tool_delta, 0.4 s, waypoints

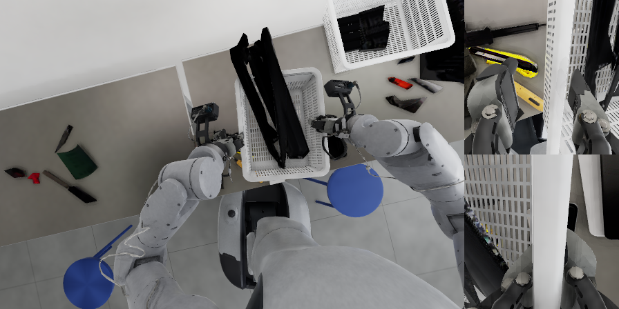R 238 611 116, -38 87 33, 92 37 11, 6. L -16 551 56, 31 86 42, 91 -39 14, 43. Camera 768, -4 100 1, 100 4 0

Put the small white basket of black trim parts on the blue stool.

R487558470495505509494 L516487463500501500499
